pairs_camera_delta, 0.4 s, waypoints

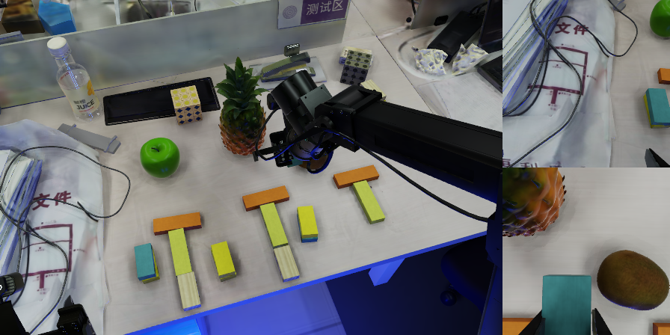R 74 -31 788, -15 11 98, 96 -24 17, 29. L -286 190 547, -22 -31 92, 96 -22 16, 87. Camera 720, 0 -58 -82

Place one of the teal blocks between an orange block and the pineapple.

R: position x=-60 y=+27 z=+34 rotation rx=-0.5 ry=+0.9 rz=+0.9 grip=-14 | L: position x=+0 y=+0 z=+0 rotation rx=+0.0 ry=+0.0 rz=+0.0 grip=+1
